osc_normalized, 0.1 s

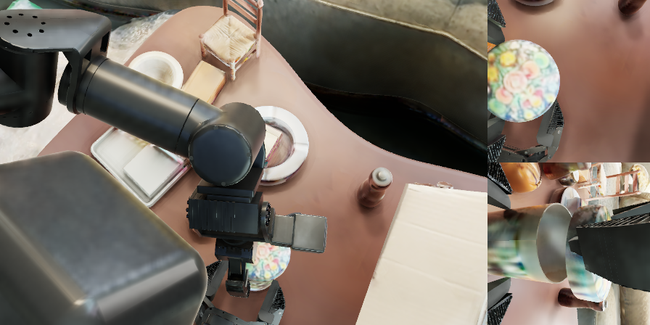R 260 -44 54, 94 8 -34, 9 -100 0, 81. L 262 -33 148, 5 -11 -99, -93 -36 0, 82. Camera 86 -119 1135, 30 16 -94, 48 -88 0

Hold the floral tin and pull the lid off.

[-0.001, 0.002, 0.000, 0.000, 0.000, 0.000, -0.58, 0.000, 0.000, 0.000, 0.000, 0.000, 0.000, -0.59]
